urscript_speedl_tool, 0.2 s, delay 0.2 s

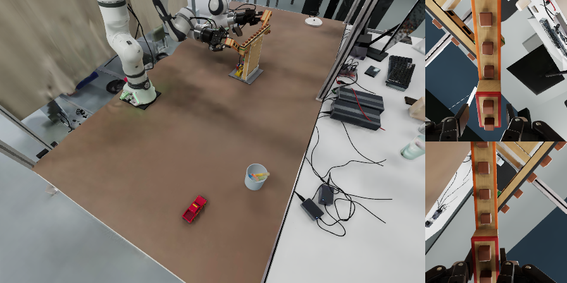R 86 548 1047, 79 -5 -61, 37 -75 54, 36. L 312 553 1385, 90 -25 -35, 40 77 50, 53. Camera 850, -1 82 58, 100 1 0

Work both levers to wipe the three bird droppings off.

speedl(in_tool([0.005, -0.001, 0.000, -0.01, -0.01, 0.02]), a=5) # right
rq_move(150) # right
speedl(in_tool([0.001, -0.002, 0.005, 0.00, -0.01, -0.01]), a=5) # left
rq_move(148) # left
